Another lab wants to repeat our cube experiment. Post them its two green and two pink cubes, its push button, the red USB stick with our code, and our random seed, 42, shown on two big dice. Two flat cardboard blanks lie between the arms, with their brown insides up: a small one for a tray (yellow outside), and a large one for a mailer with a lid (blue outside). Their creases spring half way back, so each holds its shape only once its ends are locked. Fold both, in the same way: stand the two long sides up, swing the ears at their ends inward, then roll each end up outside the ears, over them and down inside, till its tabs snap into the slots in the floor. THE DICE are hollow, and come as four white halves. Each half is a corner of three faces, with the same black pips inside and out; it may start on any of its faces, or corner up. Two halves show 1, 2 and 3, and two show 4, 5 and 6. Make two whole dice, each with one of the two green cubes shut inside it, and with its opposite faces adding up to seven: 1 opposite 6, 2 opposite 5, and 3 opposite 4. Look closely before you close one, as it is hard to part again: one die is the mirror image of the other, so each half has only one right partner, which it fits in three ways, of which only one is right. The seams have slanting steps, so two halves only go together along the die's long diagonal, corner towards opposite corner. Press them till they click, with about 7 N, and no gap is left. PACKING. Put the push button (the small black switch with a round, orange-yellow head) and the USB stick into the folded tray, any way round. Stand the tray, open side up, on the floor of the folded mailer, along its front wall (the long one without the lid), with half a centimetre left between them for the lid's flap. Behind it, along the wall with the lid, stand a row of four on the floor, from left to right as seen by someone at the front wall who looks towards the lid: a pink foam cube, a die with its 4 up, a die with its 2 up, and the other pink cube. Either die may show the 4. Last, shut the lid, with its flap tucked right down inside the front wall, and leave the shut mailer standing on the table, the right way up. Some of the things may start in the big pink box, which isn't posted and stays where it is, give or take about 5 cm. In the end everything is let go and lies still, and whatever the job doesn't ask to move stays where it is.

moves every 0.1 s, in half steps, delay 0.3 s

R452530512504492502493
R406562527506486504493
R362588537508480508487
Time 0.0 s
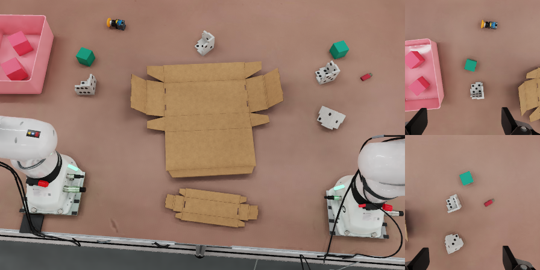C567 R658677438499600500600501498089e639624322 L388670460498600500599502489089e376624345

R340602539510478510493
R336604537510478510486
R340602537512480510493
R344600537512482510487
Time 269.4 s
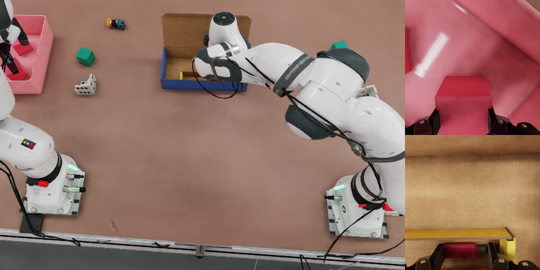C567 R521792432500600499600500497058e574665343 L318781440489599492557500418056e375634373

R518392482 L588320461506536486490
R530386468500498496500 L620322457510540480490
R574386455500496496500 L644334461512544480490
R612386447500494496500 L654346467512544484490
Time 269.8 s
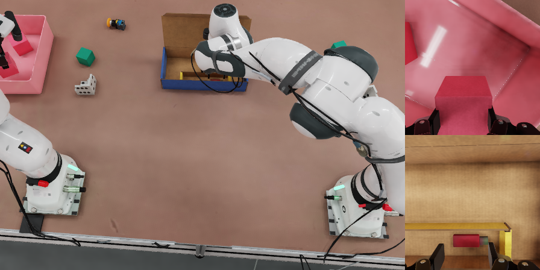C567 R519782432499600500600501498058e576660341 L318765437483598488546497411056e369629359

R654404457500492498506 L662366475510544492490
R678420469498488500506 L664384479508544498490
R690442488498486502507 L666402485506546500490
R690456504500484502500 L672414489506546500490
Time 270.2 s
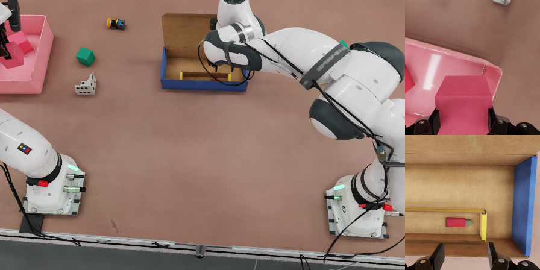C567 R529765429501600501600499501058e585648336 L338742431492599493525495403056e352628326

R686466518502484504500 L682426494504546498490e492504494
R678472529502484504500 L690436494502546498490e502496514
R674478541504484504505 L692442496502546498490
R674480551504484504505 L692446498500546498490
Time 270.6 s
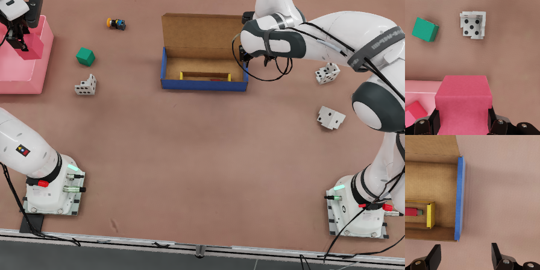C567 R558757428502600499600498506065e602635333 L363727428492600498501498400056e346631314

R675484563506484502507 L692450506500546498490
R675486569506484502500 L692456512500546498490
R673494577506484500500 L696466518498546502490
R673500583506484500500 L702476524498546504490
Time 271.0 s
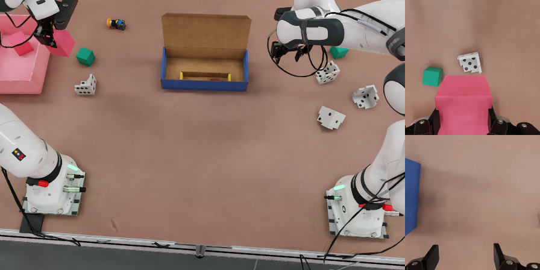C567 R586756432501600497599500513070e615630335 L391720426494600502477500403056e346631317

R669510593506486500500e489524560 L708488532500546504490
R671522603506486498500e469540582 L712496538500546504490
R665538617506486494500 L714504538500546504490
R657552627504486490500 L716508538500546506490
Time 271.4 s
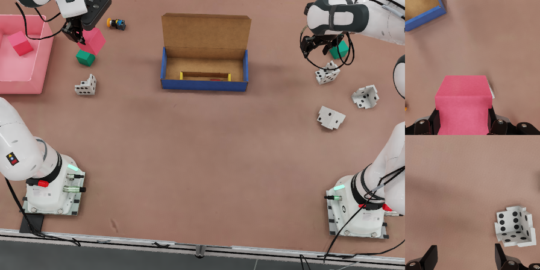C567 R613757439498600497598503521073e621629339 L418715425497600504454502411056e350628325

R633570629502488488500 L718516540502546506490
R611582627500488488500 L720522540502546506490
R581588619498488488500 L720532542502546504490
R559588614498488490500 L720538542502546504490
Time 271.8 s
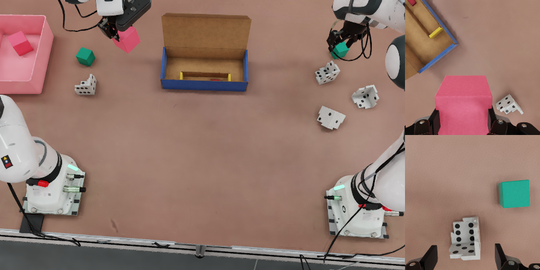C567 R637760449495600500596505527073e621634348 L446714427497600506434503425056e365625337

R535564588498492494500 L720550544502546504490
R517540566498494496500 L720558546502548504490
R506520546 L718570548502548504490
R500506536 L718580548502548504490
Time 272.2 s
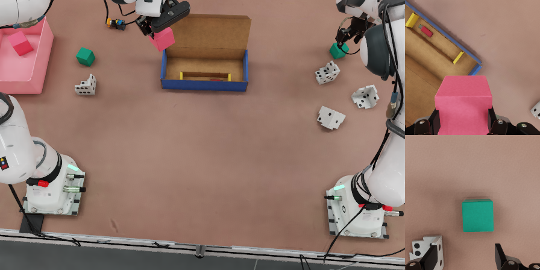C567 R650771461499600500595501532073e617644363 L474717430498600509418503443056e386626346

R498502532 L710598552502546504490
R500502530 L702614554502546504490e663638591
R504506526 L680626558502544504490e643646591
R506508520 L659634561500542502490
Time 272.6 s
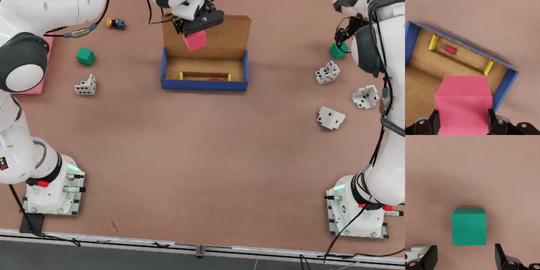C567 R651774465501600499594500533073e616649368 L501724435499599511407503464056e408634354

R504510512 L621628563502536502490
R502506506 L593620561504532502490
L576612553504528502490
R498496500 L566608545504528502490
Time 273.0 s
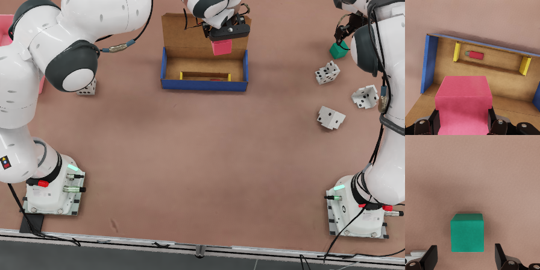C567 R651774468500600500594501534073e616650370 L522738440499599512401501483056e425647363

R498494498 L552580534502520502490
R498494496 L540558522502512500490
R498494496 L530536514502506500490
R498494496 L524524506
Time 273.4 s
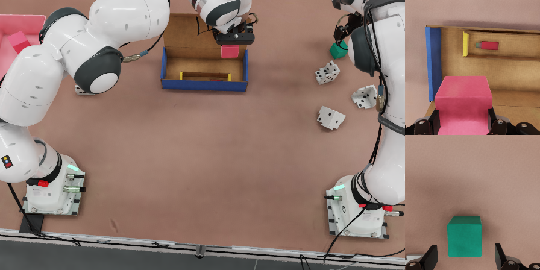C567 R652776469501600499594500534073e615652371 L532754448500599513400500500056e434662370

R498494496 L520520504
R498494496 L518524502
R498494496 L514526500
R498494496 L510522502
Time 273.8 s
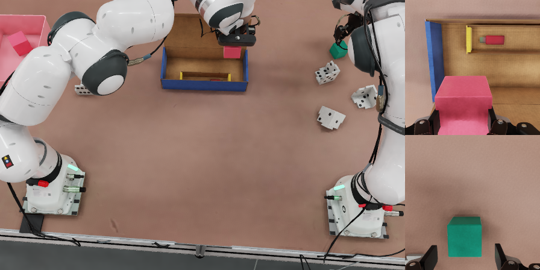C567 R652775469501600499594500534073e615652371 L534756450500599515400500503056e436667372

R498494496 L506512502
R498496494
R500496494 L500494500
R500498494 L498492498
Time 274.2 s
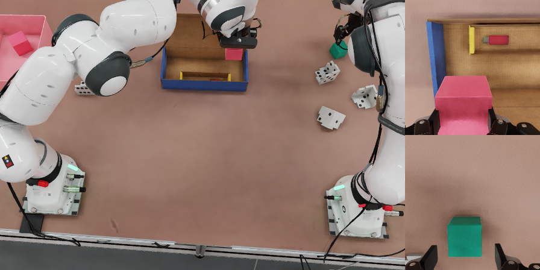C567 R652775469501600499594500534073e615652371 L536760450500599514400500504056e437669373

R502500494 L496494496
R502502494 L496498496
R500502496 L496498496
L496498496
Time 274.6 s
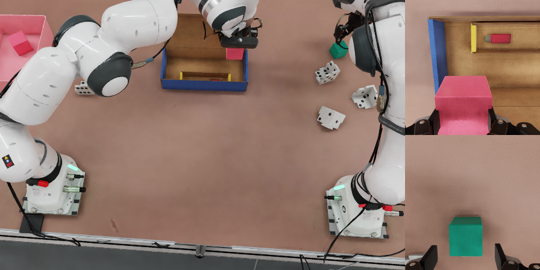C567 R651774469500600500594500534073e616651371 L537760450500599515400500504056e438671373

L496498496
L496498496
L496498496
L496498496
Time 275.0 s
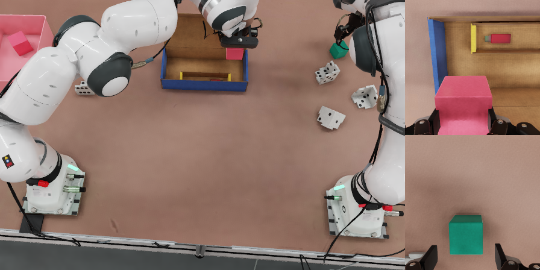C567 R651775468500600499594500534073e616651371 L537760450500599515400500504056e438671373

L496498496
L496498496
L496498496
L496498496
L496500498
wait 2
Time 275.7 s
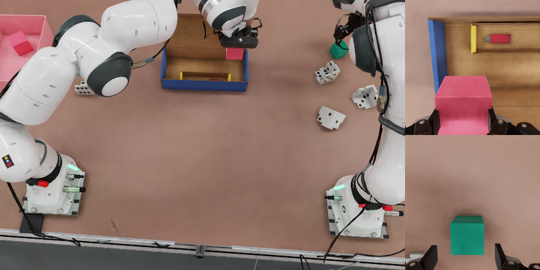C567 R651775468500600499594500534073e616651370 L537760450500599514400500504056e438671373

hold
hold
hold
hold
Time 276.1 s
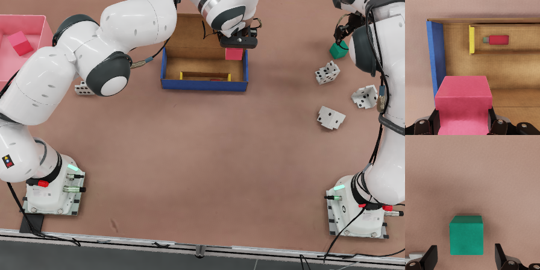C567 R651775469500600499594500534073e616651370 L536759450500599514400499504056e437670373

R500524498 L504528502
R500548498 L504558504
R500566498 L504580504
R498574504 L508590506
R500572510 L510582510
R504556514 L514570510
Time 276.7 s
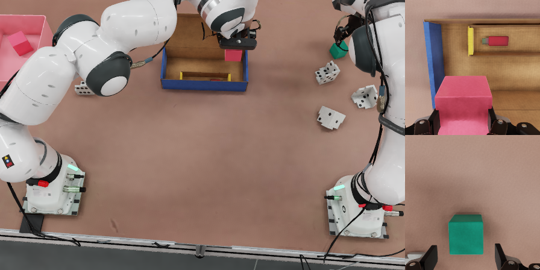C567 R651776467500600499594500534073e615651371 L535762449500599514400499504056e437670373

R506540516 L514556512
R506526516 L516544512
R504518518 L516534512
R504514518 L516530512
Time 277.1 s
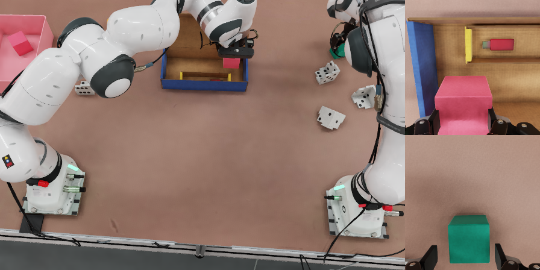C567 R651783466501600499594499533073e614654372 L535773449499599514400499504056e439674374

R504512516 L518530512
R502510510 L518530512
R498506504 L518532512
L520532514
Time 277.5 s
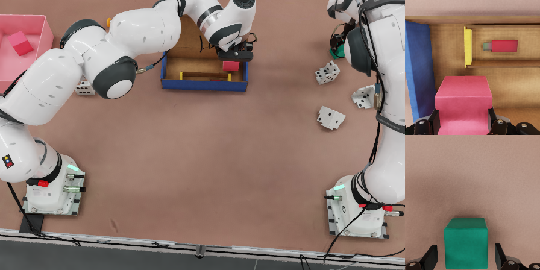C567 R651785467500600500594500533073e615655374 L535777449499599513400499504056e439676374

R496498498 L520528514
R498496496 L520522514
R498494494 L520516514
R498496494 L520512514
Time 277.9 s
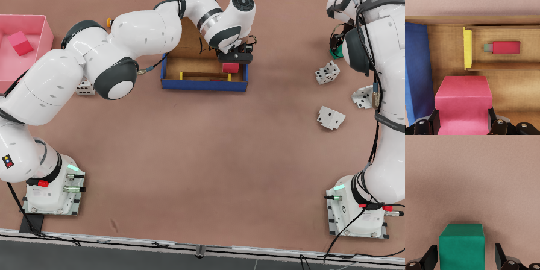C567 R652787469501600500594500534073e615657375 L535780449499599513400498504056e440677375

R498496494 L520510516
R500494496 L520510516
R500494496 L520510514
R500494496 L518504514
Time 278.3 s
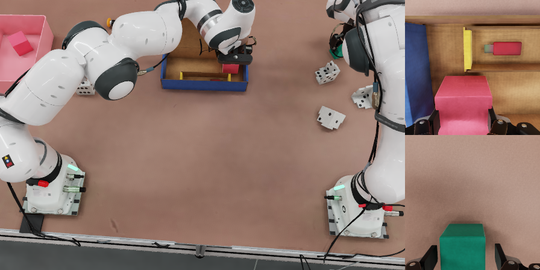C567 R651787469500600499594500534073e615657375 L535781449499599513400498504056e440678375

R500494496 L514496512
R500494498 L506496508
R498494498 L500496504
R498496498 L496496502
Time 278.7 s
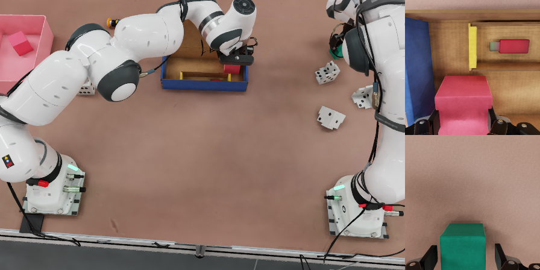C567 R651787469500600499594500534073e615657375 L537783450500599514400499504056e441680375

R496496498 L494496500
R496496498 L494496500
R498498496 L496496498
L496496498
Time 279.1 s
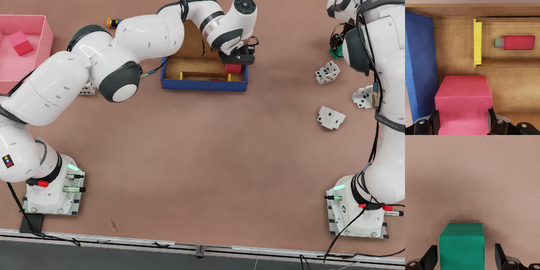C567 R652786469500600499594500534073e615657375 L538783451501599515400500504056e441682376

R500500496 L496496498
R502502496 L498496498
R502502496 L498496498
R502502496 L498496498
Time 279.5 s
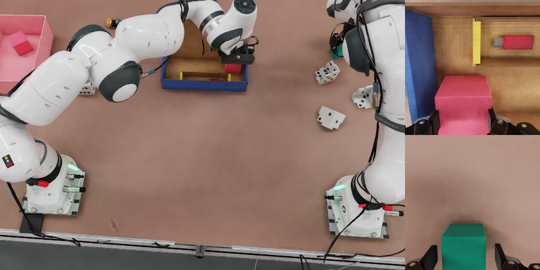C567 R651786469500600499594500534073e615657375 L537783451500599515400500504056e441682376

L498496498
L498496498
L498496498
L498496498
L498496498
L498498498
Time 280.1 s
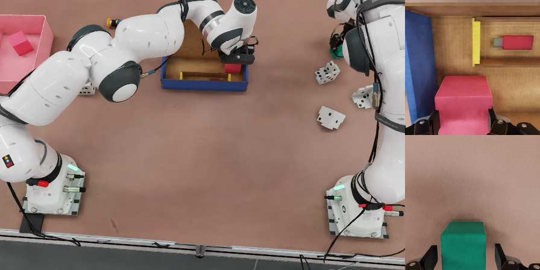C567 R651786468500600499594500534073e615656375 L537783451500599515400500503056e441682376

hold
R500500500502500500460 L498498498500502500514
R500500500502500500460 L498500498500502500511
R500500502502500500460 L498500498500502500511
R498500502502500500460 L498500498498502500508
R498502502500500500460
R498502502500500500460
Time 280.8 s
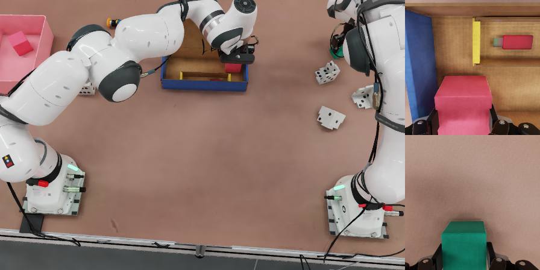C567 R651786468500600499594500534054e615656375 L537782451500599515400500503059e441682376

R498502502500500500460
hold
hold
hold
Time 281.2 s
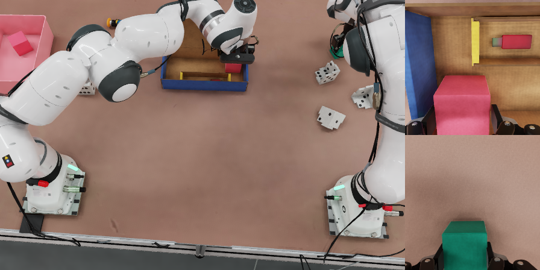C567 R651786468500600500594500534051e615656375 L537782451500599515400499504067e441681376

hold
L502500496
L502502496
L502502496
L502502496
L502500496
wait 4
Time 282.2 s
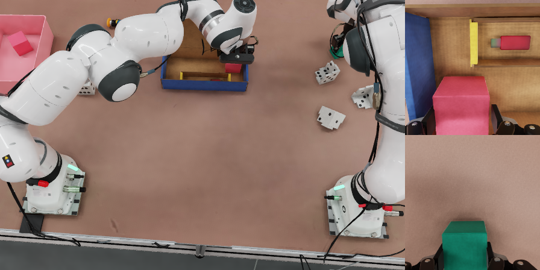C567 R651786468500600500594500534051e615656375 L537782450500599514400499504067e441681376

hold
R502464498 L500474498
R502428494 L498448496
R508392456500504500490 L468420476500488498500
R515364414498508500490 L436404455498476498500
R521372358496510500490 L384412445496460498500
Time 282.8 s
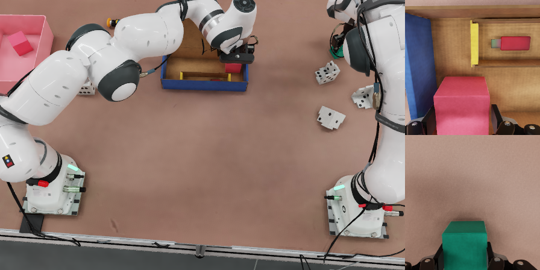C567 R651785468500600500594500534051e615655374 L537781450500599514400500504067e440679375

R518392316496512504490 L342422441496452498500
R514426288496510506490 L310444454498446498500
R512450282498510508490 L292458464498442498500
R502472292498508510490 L288470474498442498506
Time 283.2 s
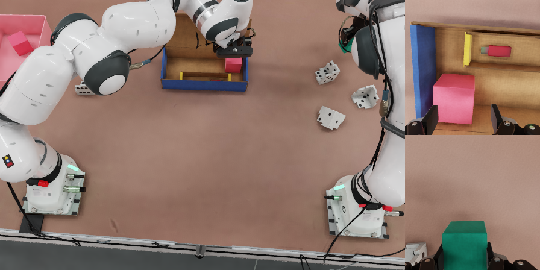C567 R655771464503600502595497532051e615647366 L533771447501599512400501497067e437669373

R483488342502506516490 L350480479500458498506
R473494348504506522490 L358480485500458496506
R481496352506506520490e710498312 L358482493502454496500
R495494348508508516490 L338482503502448496500
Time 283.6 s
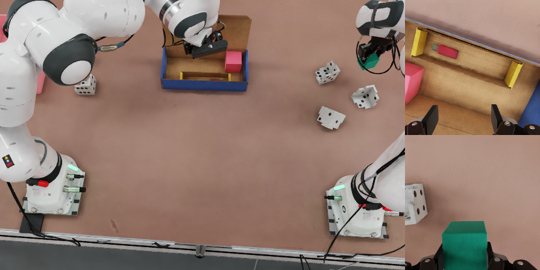C567 R663761434509600498596492526051e631629341 L501763442497600509405500469070e421646365

R501500364510508514490 L322480509502444496500e398442473
R505508380508506510490 L314476512502442494500e394446471
R501504424506504506490 L312476518504442496505
R498498460506504502490 L312476520504444498505
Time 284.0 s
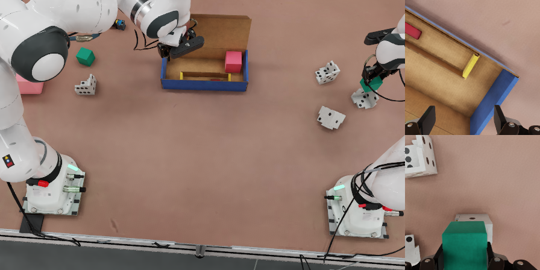C567 R663764411504600497597497523051e656626320 L478762441495600506414499449073e409636361

R498492490 L316478522506444500506
R502490500504502496490 L318478526506446502500
R506492502 L318480532508446502500
R508492500 L318482536508446502500
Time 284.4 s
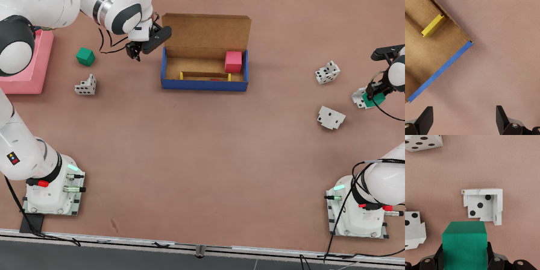C567 R663766399498600499598502521051e664629305 L449761442496600501432498426078e395630357

R508494498 L316482540508444502500
R504494498 L316484542508444504500
R500494498 L316484546508444506500
R498496496 L316486550508444506500
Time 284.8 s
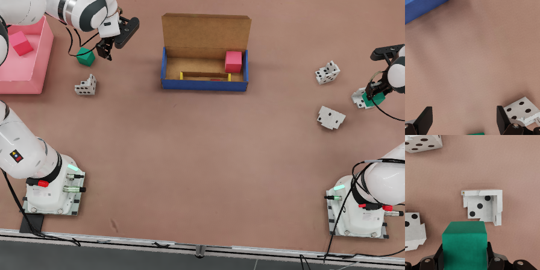C567 R663766399500600499598500520051e665629304 L421760443495600499454496411079e384627354

R498498496 L314488552506444508505
R498500496 L312490556506444508505
L310492560506444510505
L309496566504444512500
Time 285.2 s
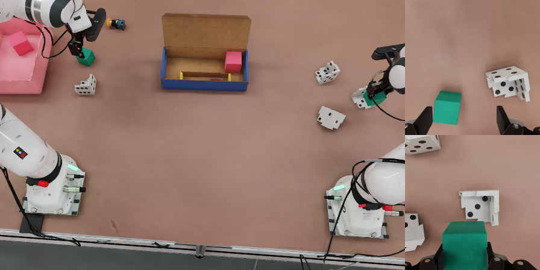C567 R663765399500600501598500520051e665629303 L393761447495600497481496402079e377626352

L307502578504444514500
L305508588502444516500
L311518596500444516500
L315524602500446518500e523554636
